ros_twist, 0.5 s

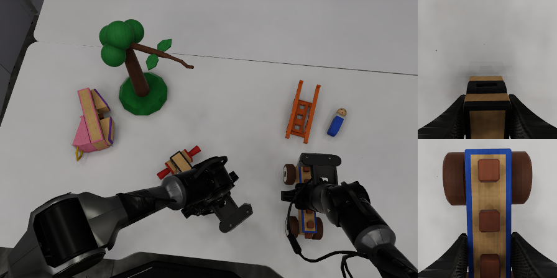R 291 -222 96, 25 4 -97, 11 -99 -2, 31. L 250 -3 57, -1 3 -100, -72 69 3, 31. Camera 108 -23 870, 34 5 -94, 15 -99 0

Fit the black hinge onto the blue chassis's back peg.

right_twist: {linear: {x: 0.001, y: -0.002, z: -0.001}, angular: {x: 0.00, y: 0.00, z: 0.00}}
right_gripper: {position: 0.020}
left_twist: {linear: {x: -0.001, y: 0.001, z: -0.001}, angular: {x: 0.00, y: 0.00, z: 0.00}}
left_gripper: {position: 0.019}
